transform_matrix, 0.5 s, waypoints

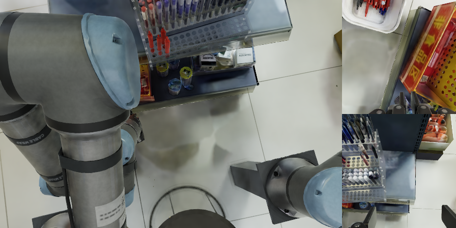R 381 -359 948, 47 0 -88, 3 -100 2, 88. L 301 85 388, 34 -9 -94, 92 25 31, 12. Camera 157 -3 1292, 14 -4 -99, -23 -97 0
right matrix: 0.883 0.026 0.469 0.381 0.031 -1.000 -0.003 -0.359 0.469 0.017 -0.883 0.948; gripper: 0.088
left matrix: -0.211 0.916 0.342 0.301 0.963 0.255 -0.087 0.085 -0.167 0.311 -0.936 0.388; gripper: 0.012

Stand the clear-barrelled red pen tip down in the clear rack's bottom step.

left matrix: 0.040 0.999 0.000 0.262 0.994 -0.040 0.102 0.242 0.102 -0.004 -0.995 0.188
